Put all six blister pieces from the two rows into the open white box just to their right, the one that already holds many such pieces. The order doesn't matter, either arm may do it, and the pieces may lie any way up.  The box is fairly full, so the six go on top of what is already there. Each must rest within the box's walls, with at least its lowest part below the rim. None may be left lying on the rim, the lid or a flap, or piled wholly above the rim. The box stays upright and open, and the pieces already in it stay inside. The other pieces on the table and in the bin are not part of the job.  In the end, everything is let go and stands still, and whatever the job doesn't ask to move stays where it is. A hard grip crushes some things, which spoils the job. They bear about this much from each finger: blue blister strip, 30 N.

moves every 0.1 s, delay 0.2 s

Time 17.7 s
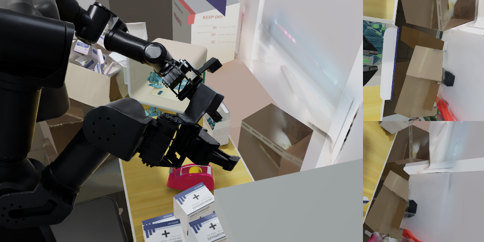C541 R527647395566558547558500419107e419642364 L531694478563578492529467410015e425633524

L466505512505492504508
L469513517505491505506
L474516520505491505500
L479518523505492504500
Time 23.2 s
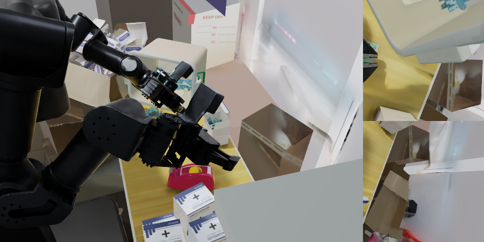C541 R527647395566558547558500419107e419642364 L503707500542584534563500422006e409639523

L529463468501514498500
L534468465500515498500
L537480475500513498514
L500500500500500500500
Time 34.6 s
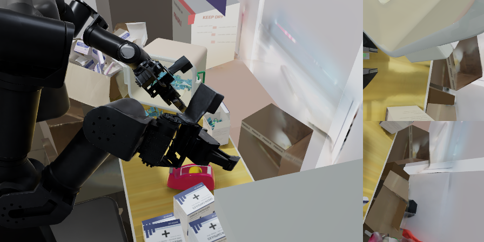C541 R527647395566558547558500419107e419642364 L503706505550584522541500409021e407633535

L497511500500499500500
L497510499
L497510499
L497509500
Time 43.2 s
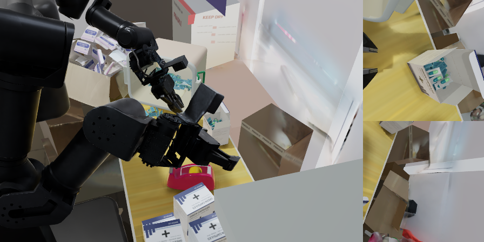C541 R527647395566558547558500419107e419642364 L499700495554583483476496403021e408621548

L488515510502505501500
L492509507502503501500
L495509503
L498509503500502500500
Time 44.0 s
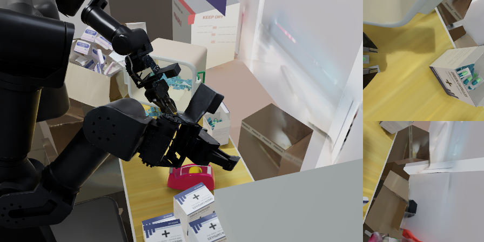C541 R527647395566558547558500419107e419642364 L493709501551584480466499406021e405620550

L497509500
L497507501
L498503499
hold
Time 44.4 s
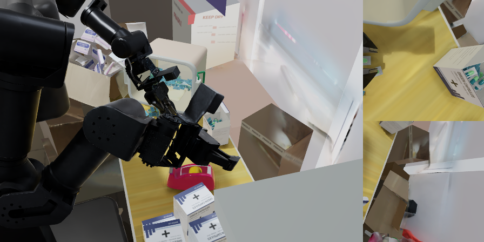C541 R527647395566558547558500419107e419642364 L492712501551584480464500407021e405620549

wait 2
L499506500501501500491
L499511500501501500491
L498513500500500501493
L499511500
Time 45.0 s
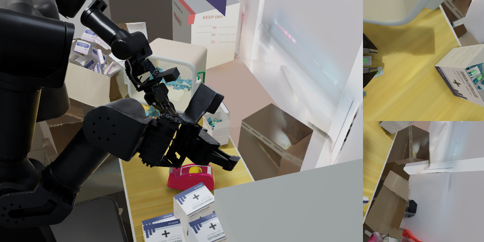C541 R527647395566558547558500419107e419642364 L492714501551584480463500407017e405621549

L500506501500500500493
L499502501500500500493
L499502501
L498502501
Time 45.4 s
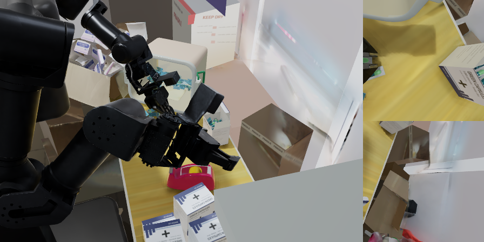C541 R527647395566558547558500419107e419642364 L492717501551584480463500407008e406622548

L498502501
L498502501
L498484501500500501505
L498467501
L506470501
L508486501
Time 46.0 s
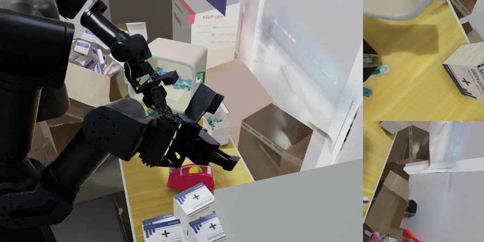C541 R527647395566558547558500419107e419642364 L490714501549585480463499407007e405621549

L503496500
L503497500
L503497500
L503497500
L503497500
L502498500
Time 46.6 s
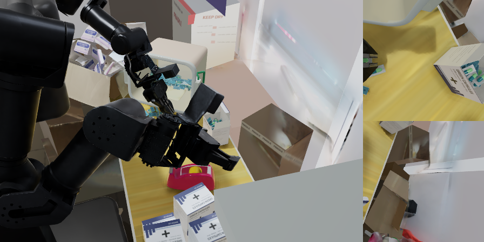C541 R527647395566558547558500419107e419642364 L491709501550585480463500407006e405619551

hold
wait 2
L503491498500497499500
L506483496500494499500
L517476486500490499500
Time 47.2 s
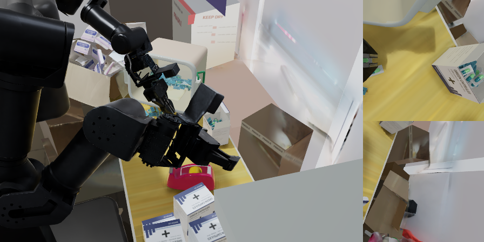C541 R527647395566558547558500419107e419642364 L492708501550584480464500407006e405619551

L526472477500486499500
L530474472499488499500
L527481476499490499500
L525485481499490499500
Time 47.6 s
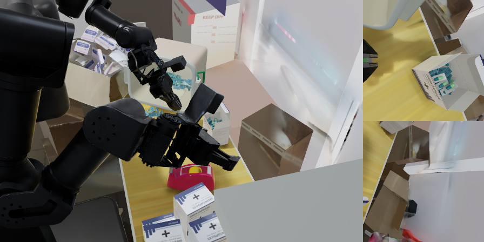C541 R527647395566558547558500419107e419642364 L499698496554584490480501402006e409621547

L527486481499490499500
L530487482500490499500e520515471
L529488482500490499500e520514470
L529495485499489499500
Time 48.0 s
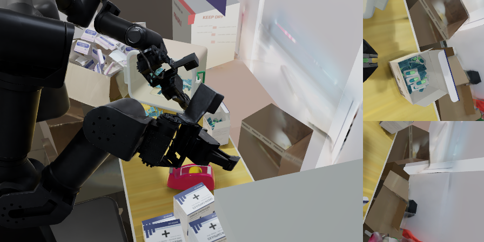C541 R527647395566558547558500419107e419642364 L510692488556583498495501400006e418626538

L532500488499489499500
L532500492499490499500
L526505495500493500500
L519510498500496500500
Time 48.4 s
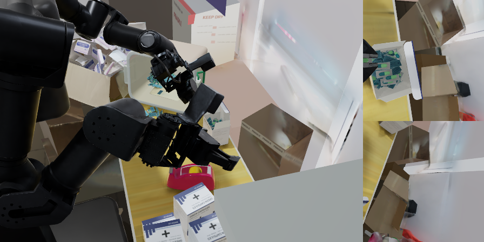C541 R527647395566558547558500419107e419642364 L523690483557582506511500401006e426630527

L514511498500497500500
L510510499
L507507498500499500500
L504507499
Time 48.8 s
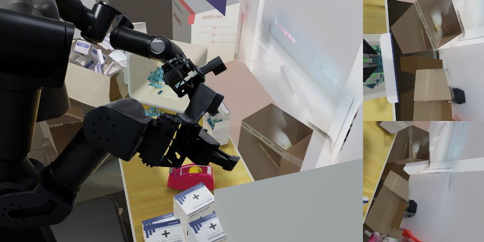C541 R527647395566558547558500419107e419642364 L530693482556582510517500401006e432630521

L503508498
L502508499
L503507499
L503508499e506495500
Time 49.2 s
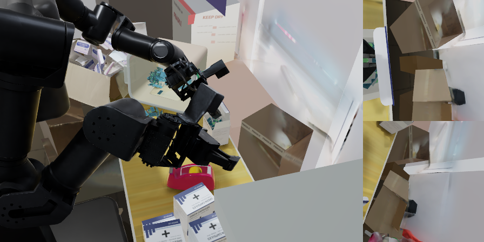C541 R527647395566558547558500419107e419642364 L532696482557582510518499402006e433630519

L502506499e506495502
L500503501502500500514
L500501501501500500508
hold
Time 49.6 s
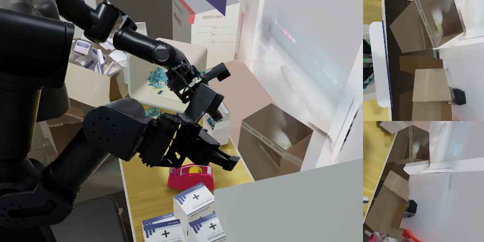C541 R527647395566558547558500419107e419642364 L533698481557582510518500402008e435629518

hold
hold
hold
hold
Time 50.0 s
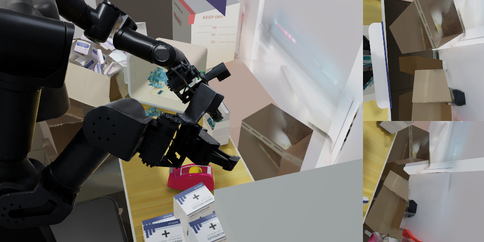C541 R527647395566558547558500419107e419642364 L534698482557582510518500402015e435629519

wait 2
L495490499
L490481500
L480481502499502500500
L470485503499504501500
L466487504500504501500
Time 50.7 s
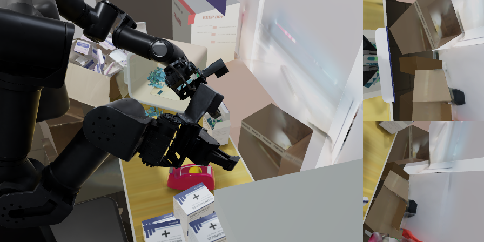C541 R527647395566558547558500419107e419642364 L531693481557582510517500402015e433629522

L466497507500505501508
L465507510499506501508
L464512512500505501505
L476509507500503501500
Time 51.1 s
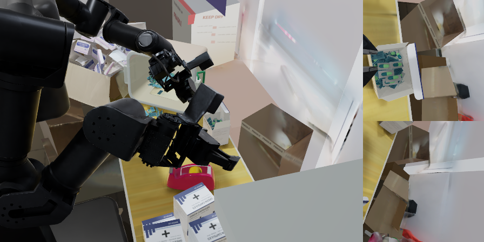C541 R527647395566558547558500419107e419642364 L518689484557582506510500401019e424629530

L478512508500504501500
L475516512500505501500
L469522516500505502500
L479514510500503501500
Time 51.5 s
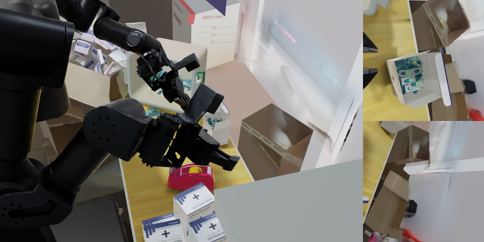C541 R527647395566558547558500419107e419642364 L510692487557582503505500400021e416629536

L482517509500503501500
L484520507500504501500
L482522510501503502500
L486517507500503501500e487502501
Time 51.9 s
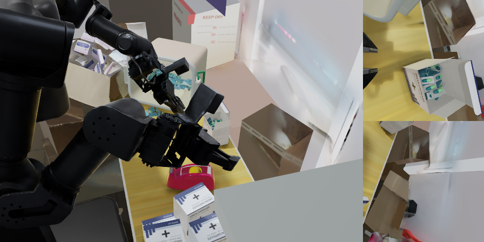C541 R527647395566558547558500419107e419642364 L500700492556583499498500400021e409627542

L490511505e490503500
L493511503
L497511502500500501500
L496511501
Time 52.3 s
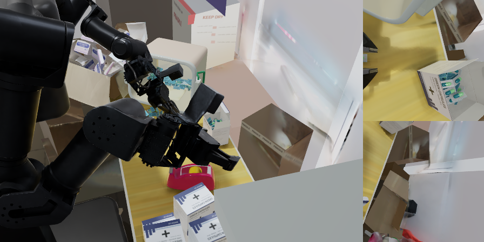C541 R527647395566558547558500419107e419642364 L496706494555583497494500400021e405628542

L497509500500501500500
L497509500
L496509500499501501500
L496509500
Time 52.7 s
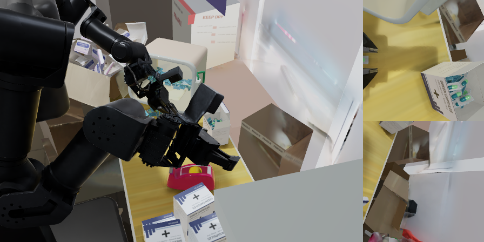C541 R527647395566558547558500419107e419642364 L495710495555584497493501400021e405628542

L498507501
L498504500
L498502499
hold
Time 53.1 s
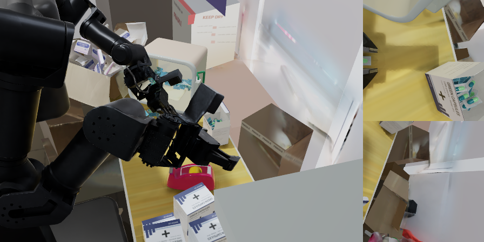C541 R527647395566558547558500419107e419642364 L495712496554584496492500400021e405628542

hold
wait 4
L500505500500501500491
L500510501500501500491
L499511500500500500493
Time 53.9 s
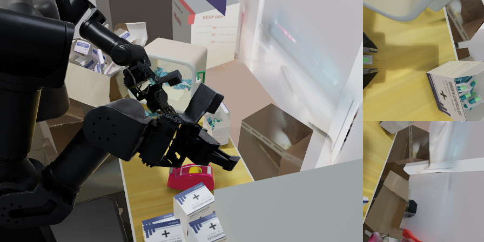C541 R527647395566558547558500419107e419642364 L494713495554584495492500400020e404629541

L499510500
L499506499500500500493
L500502499500500500493
hold
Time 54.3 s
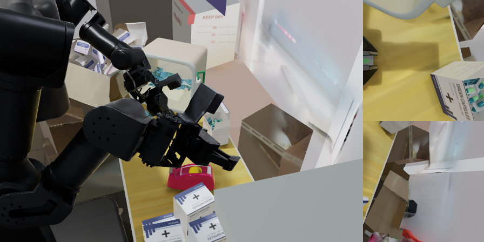C541 R527647395566558547558500419107e419642364 L494717496554584495491500400011e405630540

hold
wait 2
L499484500500500501505
L499466500
L505471502
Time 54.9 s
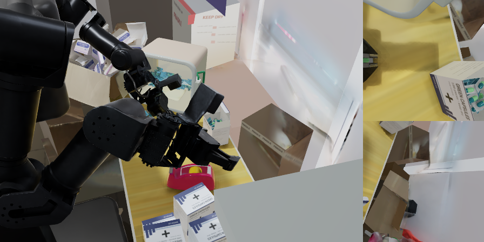C541 R527647395566558547558500419107e419642364 L494716495554584495491500400007e405629540

L506487502
L502497501
L502498501
L502498501
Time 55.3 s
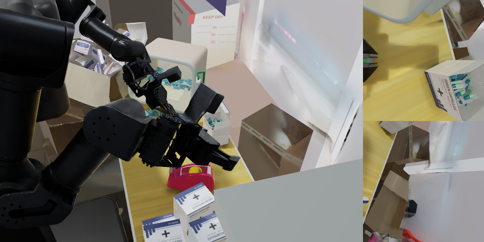C541 R527647395566558547558500419107e419642364 L494709495554584495491500400007e404627543

L502498501
L502498501
hold
hold
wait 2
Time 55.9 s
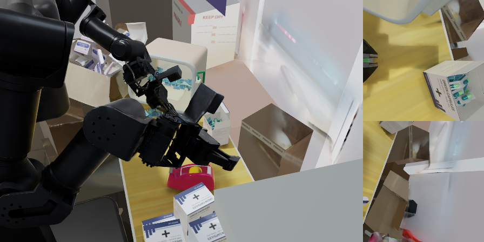C541 R527647395566558547558500419107e419642364 L494709495554584495491500400006e404627543

L503490498501497499500
L507480495501495499500
L521472483499492499500
L534467476499489499500
L537470475499490498500
L533479480500492498500
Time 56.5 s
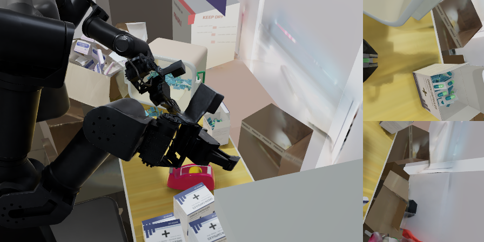C541 R527647395566558547558500419107e419642364 L499700492554584502502501400006e408629540

L529484482500493499500
L520489487499495499500
L523492490499495499500e515506480
L529495490500493499500
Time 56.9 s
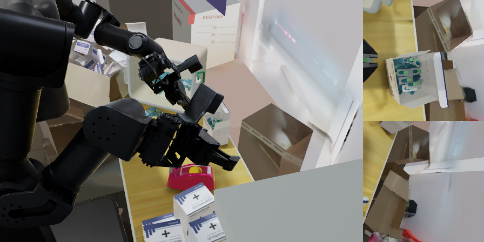C541 R527647395566558547558500419107e419642364 L511692484555583508513501401006e418632530

L534493486499492499500
L523496491500495499500
L519502496500496499500
L518510498500496500500
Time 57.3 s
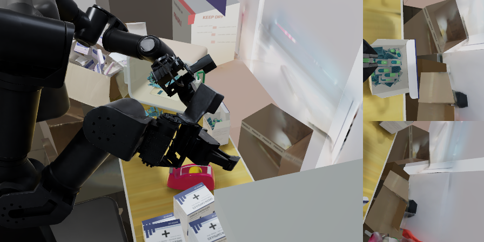C541 R527647395566558547558500419107e419642364 L522689480555582513522500402006e426633521

L518510497500497500500
L515508497500498500500
L510506498
L506506499e509494500
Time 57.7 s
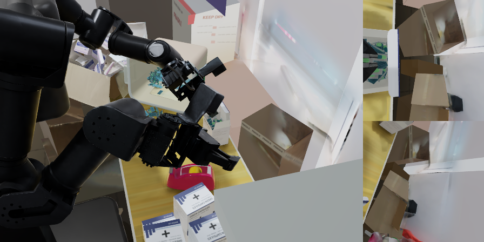C541 R527647395566558547558500419107e419642364 L530692479555582515527500404006e431632516

L504508499e508494502
L504508501
L503508501
L503507500
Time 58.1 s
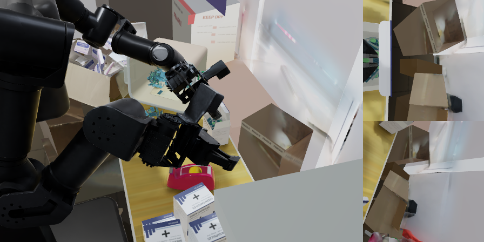C541 R527647395566558547558500419107e419642364 L532695479555582516528500404006e434631515

L503507499
L502504499500499500514
L501501499500499500508
Le503496504
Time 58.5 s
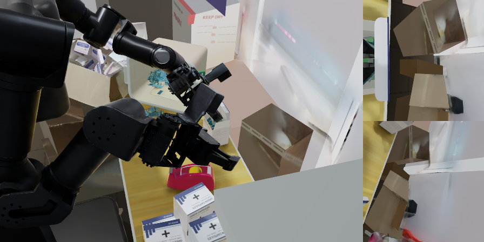C541 R527647395566558547558500419107e419642364 L533697479555582516528500404008e435630515

Le503496504
hold
hold
L499501499
